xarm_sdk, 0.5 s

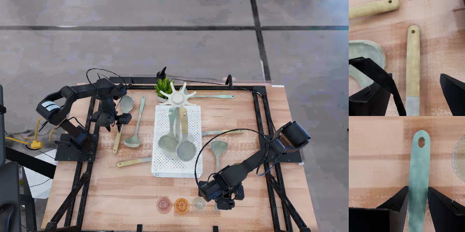R -216 -174 39, -26 2 -97, 7 100 0, 19. L 79 319 77, -54 -5 -84, 12 98 -13, 49. Camera -283 4 1034, 42 2 -91, 1 -100 -1
right.set_servo_cartesian([-216.4, -173.6, 39.1, -179.9, -14.8, 176.0])
right.set_gripper_position(206)
left.set_servo_cartesian([79.4, 318.9, 77.5, -171.0, -32.0, 168.2])
left.set_gripper_position(523)

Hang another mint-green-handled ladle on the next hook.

right.set_servo_cartesian([-223.6, -165.0, 182.6, -198.1, -23.7, 163.5])
right.set_gripper_position(39)
left.set_servo_cartesian([79.3, 318.8, 77.5, -171.0, -31.9, 168.1])
left.set_gripper_position(529)
